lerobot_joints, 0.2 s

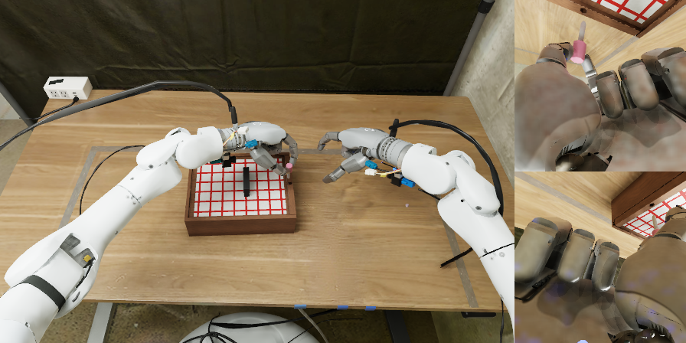R joints -46 -53 -13 -102 -20 7 37, 577 -189 168, 0 37 -93, -100 -2 -1, 81, tips -75 -118 228, -73 -216 228, -31 -147 129, -10 -149 125, 9 -156 118. L joints 14 22 50 -70 22 -17 -25, 583 -97 150, -21 -45 -87, 89 -46 2, 13, tips -48 153 215, -47 177 217, -20 149 122, 1 151 118, 20 157 110. Camera 26 -13 889, 59 0 -80, -1 -100 0
{"right_j1.pos": -45.7, "right_j2.pos": -52.6, "right_j3.pos": -13.5, "right_j4.pos": -101.6, "right_j5.pos": -20.1, "right_j6.pos": 6.7, "right_j7.pos": 36.6, "right_grip.pos": 85, "right_thumb_x.pos": -75.3, "right_thumb_y.pos": -117.9, "right_thumb_z.pos": 227.9, "right_index_x.pos": -73.4, "right_index_y.pos": -215.6, "right_index_z.pos": 228.1, "right_middle_x.pos": -30.9, "right_middle_y.pos": -146.8, "right_middle_z.pos": 129.4, "right_ring_x.pos": -10.0, "right_ring_y.pos": -148.7, "right_ring_z.pos": 125.4, "right_little_x.pos": 9.2, "right_little_y.pos": -155.6, "right_little_z.pos": 117.6, "left_j1.pos": 13.5, "left_j2.pos": 22.4, "left_j3.pos": 50.3, "left_j4.pos": -70.0, "left_j5.pos": 21.5, "left_j6.pos": -17.2, "left_j7.pos": -25.1, "left_grip.pos": 14, "left_thumb_x.pos": -47.6, "left_thumb_y.pos": 153.0, "left_thumb_z.pos": 214.9, "left_index_x.pos": -47.3, "left_index_y.pos": 176.6, "left_index_z.pos": 217.1, "left_middle_x.pos": -19.9, "left_middle_y.pos": 149.4, "left_middle_z.pos": 121.9, "left_ring_x.pos": 0.9, "left_ring_y.pos": 151.3, "left_ring_z.pos": 118.1, "left_little_x.pos": 20.3, "left_little_y.pos": 156.8, "left_little_z.pos": 109.6}

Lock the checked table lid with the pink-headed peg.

{"right_j1.pos": -46.3, "right_j2.pos": -53.9, "right_j3.pos": -12.3, "right_j4.pos": -100.4, "right_j5.pos": -19.1, "right_j6.pos": 8.3, "right_j7.pos": 36.4, "right_grip.pos": 89, "right_thumb_x.pos": -75.3, "right_thumb_y.pos": -117.9, "right_thumb_z.pos": 227.9, "right_index_x.pos": -73.4, "right_index_y.pos": -215.5, "right_index_z.pos": 228.1, "right_middle_x.pos": -30.8, "right_middle_y.pos": -146.7, "right_middle_z.pos": 129.5, "right_ring_x.pos": -10.0, "right_ring_y.pos": -148.7, "right_ring_z.pos": 125.4, "right_little_x.pos": 9.2, "right_little_y.pos": -155.7, "right_little_z.pos": 117.5, "left_j1.pos": 13.4, "left_j2.pos": 21.7, "left_j3.pos": 50.8, "left_j4.pos": -68.8, "left_j5.pos": 21.9, "left_j6.pos": -17.6, "left_j7.pos": -24.4, "left_grip.pos": 0, "left_thumb_x.pos": -47.7, "left_thumb_y.pos": 152.9, "left_thumb_z.pos": 214.9, "left_index_x.pos": -47.3, "left_index_y.pos": 176.7, "left_index_z.pos": 217.1, "left_middle_x.pos": -20.0, "left_middle_y.pos": 149.5, "left_middle_z.pos": 121.8, "left_ring_x.pos": 0.9, "left_ring_y.pos": 151.3, "left_ring_z.pos": 118.1, "left_little_x.pos": 20.3, "left_little_y.pos": 156.8, "left_little_z.pos": 109.6}
